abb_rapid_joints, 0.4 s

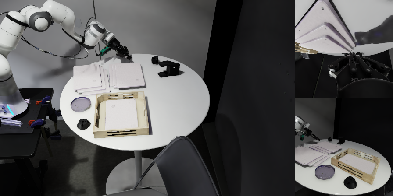R joints 38 41 -1 -89 -74 132 108, 704 353 53, 73 -36 -58, 36 93 -12, 7. Camera 828 -1202 1006, 0 76 -65, 100 0 0
MoveAbsJ [37.5,40.5,-0.9,-89.4,-74.0,132.1,107.7], vmax, fine, tool0;
g_MoveTo 7.4;

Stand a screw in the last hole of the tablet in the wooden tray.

MoveAbsJ [34.2,32.5,1.0,-98.5,-63.4,127.1,106.8], vmax, fine, tool0;
g_MoveTo 7.8;
